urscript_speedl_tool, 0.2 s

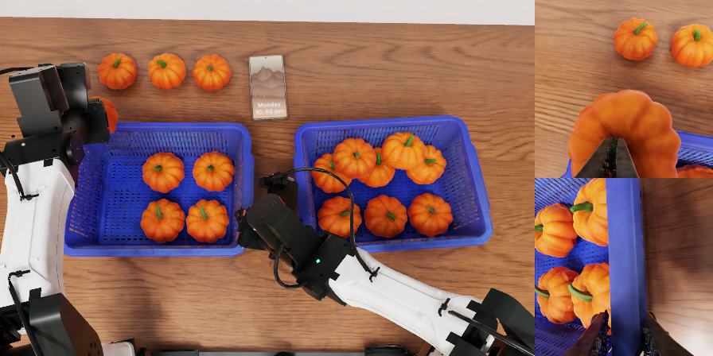R -30 800 222, -50 70 50, 82 57 1, 17. L -308 703 381, -14 73 67, 99 6 14, 5. Camera 896, 1 94 35, 100 -1 0

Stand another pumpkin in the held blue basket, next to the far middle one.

speedl(in_tool([0.000, 0.000, 0.000, 0.00, 0.00, 0.00]), a=5) # right
rq_move(255) # right
speedl(in_tool([-0.174, 0.069, -0.019, -0.02, 0.09, 0.04]), a=5) # left
rq_move(255) # left
